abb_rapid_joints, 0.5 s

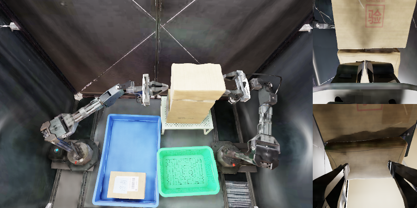R joints -103 -18 13 98 104 96, 249 -305 501, -3 99 10, -100 -3 0, 64. L joints 39 2 -7 -93 35 -91, 235 -44 488, 4 -100 8, 100 4 -1, 0. Camera -166 8 1139, 44 -1 -90, 1 -100 2
T_ROB_R: MoveAbsJ [-102.9,-18.2,13.2,98.3,103.9,95.7], vmax, fine, tool0;
T_ROB_R: g_MoveTo 64.2;
T_ROB_L: MoveAbsJ [39.0,2.4,-6.8,-92.8,35.2,-90.5], vmax, fine, tool0;
T_ROB_L: g_MoveTo 0.0;

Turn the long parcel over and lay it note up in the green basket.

T_ROB_R: MoveAbsJ [-100.3,-18.8,13.8,97.6,102.1,95.4], vmax, fine, tool0;
T_ROB_L: MoveAbsJ [37.6,4.2,-8.9,-92.3,34.4,-91.1], vmax, fine, tool0;
